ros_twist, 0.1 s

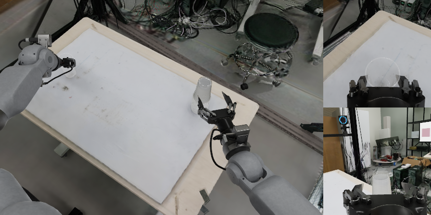R 642 191 200, 68 72 -17, 73 -69 -2, 87. L 515 798 92, 51 35 -79, 57 -82 1, 65. Camera 92 27 1004, 44 29 -85, 56 -83 0

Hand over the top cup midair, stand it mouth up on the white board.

right_twist: {linear: {x: -0.003, y: -0.002, z: -0.017}, angular: {x: -0.03, y: -0.02, z: 0.00}}
right_gripper: {position: 0.088}
left_twist: {linear: {x: -0.004, y: 0.012, z: -0.020}, angular: {x: 0.00, y: 0.00, z: 0.00}}
left_gripper: {position: 0.063}
